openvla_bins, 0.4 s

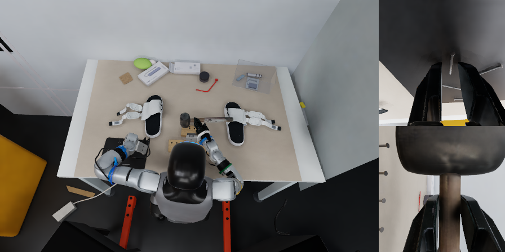R 30 -29 1077, -44 -76 48, 0 -54 -84, 20. L -321 126 1089, -35 39 85, -19 86 -47, 16. Camera 1037, 2 -48 -88

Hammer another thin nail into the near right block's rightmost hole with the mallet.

132 126 120 133 126 129 0 129 129 128 128 128 128 0
